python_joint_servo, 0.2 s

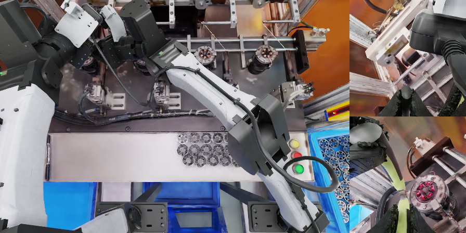R joints 41 148 129 -4 -39 24, 444 310 161, 13 94 -31, 75 -29 -59, 14. L joints 19 93 72 -14 21 56, 468 315 223, 84 -11 -54, -45 -70 -56, 10. Camera 151 86 636, 23 1 -97, 0 -100 -2
right.servo_j([0.720, 2.588, 2.259, -0.071, -0.681, 0.411])
right.gripper.move(0.014)
left.servo_j([0.326, 1.623, 1.249, -0.237, 0.372, 0.979])
left.gripper.move(0.010)

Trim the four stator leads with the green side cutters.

right.servo_j([0.719, 2.587, 2.284, -0.101, -0.689, 0.406])
right.gripper.move(0.007)
left.servo_j([0.312, 1.591, 1.218, -0.226, 0.341, 1.017])
left.gripper.move(0.000)
